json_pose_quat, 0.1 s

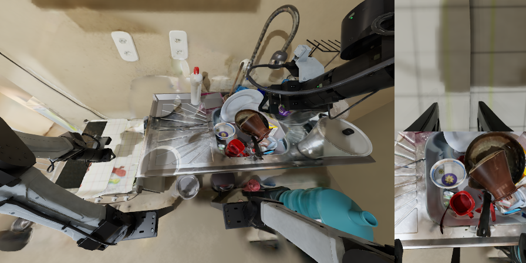R 277 -274 318, 46 1 -89, 0 -100 -1, 98. L 306 449 -76, 24 0 -97, 2 -100 1, 33. Camera 62 -10 550, 52 -7 -85, -8 -100 3
{"right": {"position": [0.277, -0.274, 0.318], "rotation": [0.006, -0.971, 0.002, -0.237], "gripper": 0.098}, "left": {"position": [0.306, 0.449, -0.076], "rotation": [0.003, 0.992, 0.009, 0.123], "gripper": 0.033}}

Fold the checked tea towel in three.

{"left": {"position": [0.314, 0.400, -0.047], "rotation": [0.015, 0.998, 0.009, 0.063], "gripper": 0.034}}
